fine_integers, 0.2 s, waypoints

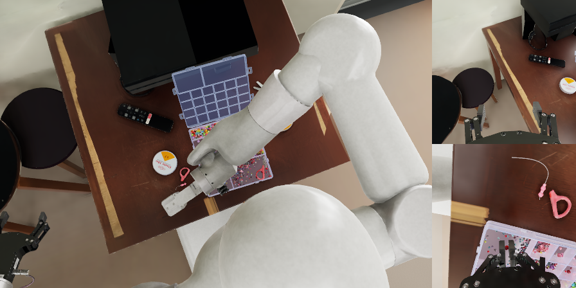R 206 35 18, 0 0 -100, 97 26 0, 5. L 256 433 284, 75 -30 -59, -37 -93 -1, 71. Camera 132 61 1108, 15 -6 -99, -36 -93 0
20591,3481,1757,-19090,-24938,66,493,25611,43330,28378,26106,-5133,13374,7059

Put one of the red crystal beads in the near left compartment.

20579,3474,1172,-19102,-24930,85,0,25611,43330,28378,26106,-5133,13374,7060
